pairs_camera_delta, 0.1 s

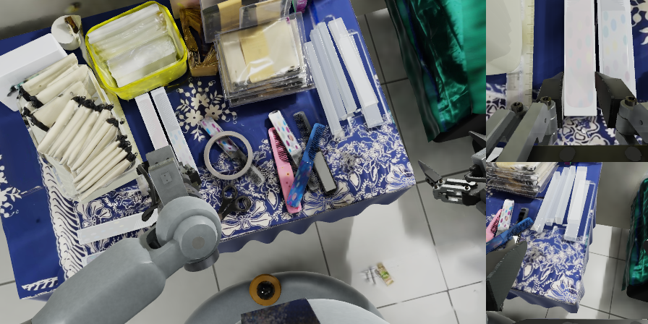R 328 -24 987, -40 -55 73, 87 -48 12, 98. L -140 11 1157, -20 -31 93, 92 -38 7, 29. Camera 1153, 0 -20 -98

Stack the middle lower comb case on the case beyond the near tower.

L: position x=-1 y=+1 z=+1 rotation rx=+0.0 ry=-0.1 rz=+0.0 grip=-4
